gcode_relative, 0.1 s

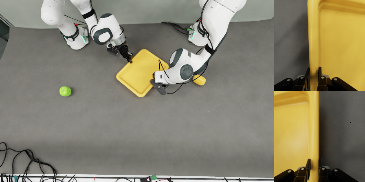R 238 -52 68, 28 32 -91, -59 -69 -42, 19. L 405 135 65, -29 -31 -91, -59 -69 42, 19. Camera 797 37 934, -34 -4 -94, 0 100 -4

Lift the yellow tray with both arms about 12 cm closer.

T1 G91 G1 X0.3 Y-0.1 Z-2.9 A0.0 B0.0 C0.0 S0.3
T2 G91 G1 X-0.1 Y0.1 Z-3.0 A0.0 B0.0 C0.0 S0.4
